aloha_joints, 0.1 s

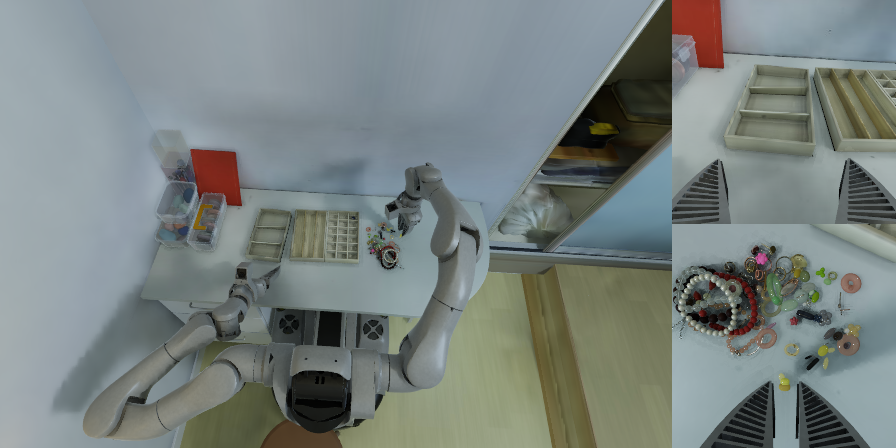R joints 45 -20 -162 -69 54 12 65, 589 -265 41, 1 -1 -100, 92 39 0, 23. L joints 155 56 -67 -168 -115 31 56, 374 258 68, 78 -4 -63, 0 -100 7, 119. Camera -165 -32 1220, 55 2 -84, 6 -100 1
[2.708, 0.981, -1.165, -2.929, -2.009, 0.543, 0.981, 0.99, 0.783, -0.346, -2.836, -1.199, 0.949, 0.216, 1.129, 0.19]

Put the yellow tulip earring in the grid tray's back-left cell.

[2.708, 0.981, -1.165, -2.929, -2.009, 0.543, 0.981, 0.99, 0.757, -0.367, -2.801, -1.209, 0.903, 0.187, 1.117, 0.20]
